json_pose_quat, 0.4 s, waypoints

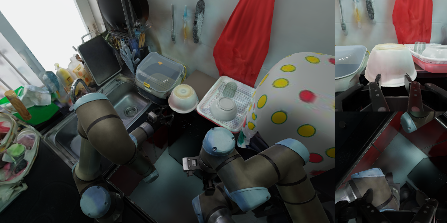R 31 -148 497, 0 0 -100, 100 -3 0, 87. L 436 -51 382, 70 -70 -17, -71 -71 0, 50. Camera -156 -14 1229, 57 -2 -82, -7 -100 -3
{"right": {"position": [0.031, -0.148, 0.497], "rotation": [0.002, -0.718, -0.696, 0.001], "gripper": 0.087}, "left": {"position": [0.436, -0.051, 0.382], "rotation": [0.246, 0.706, -0.294, 0.595], "gripper": 0.050}}

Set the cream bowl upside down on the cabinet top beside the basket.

{"left": {"position": [0.445, -0.060, 0.382], "rotation": [0.246, 0.706, -0.295, 0.595]}}
